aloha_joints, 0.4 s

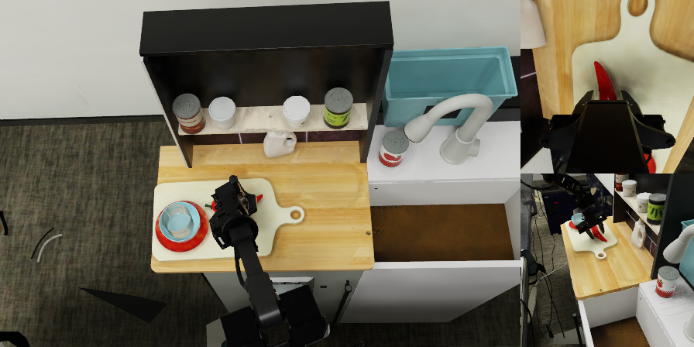R joints 20 9 30 -12 32 113, 318 103 29, 33 4 -94, -94 -11 -33, 32. Camera -1 0 937, 39 7 -92, 1 -100 -7
[0.347, 0.165, 0.531, -0.206, 0.554, 1.973, 0.58]

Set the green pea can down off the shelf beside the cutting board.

[0.342, 0.107, 0.532, -0.191, 0.609, 1.949, 0.60]
